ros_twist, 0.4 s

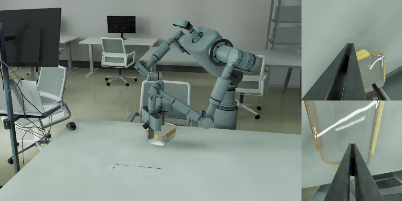R 337 73 89, 0 16 -99, 59 -80 -13, 0. L 460 195 74, -3 -18 -98, 24 -96 16, 0. Camera 999 1677 879, -32 -88 -34, -94 34 0

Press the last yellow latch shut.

right_twist: {linear: {x: -0.001, y: -0.002, z: 0.067}, angular: {x: 0.00, y: -0.02, z: 0.02}}
right_gripper: {position: 0.012}
left_twist: {linear: {x: -0.008, y: -0.006, z: 0.046}, angular: {x: -0.01, y: -0.01, z: 0.00}}
left_gripper: {position: 0.015}
